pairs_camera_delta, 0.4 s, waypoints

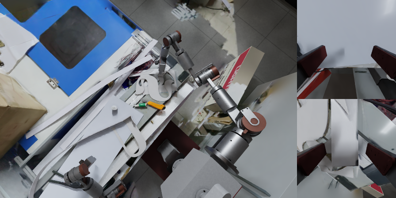R 97 -241 1262, -7 41 91, 10 -90 42, 73. L -416 461 1118, 0 16 99, 67 -73 11, 84. Camera 1271, 0 -16 -99

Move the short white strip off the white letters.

R: position x=-1 y=+5 z=+12 rotation rx=-0.2 ry=-0.3 rz=-0.2 grip=-1 | L: position x=+0 y=+0 z=+0
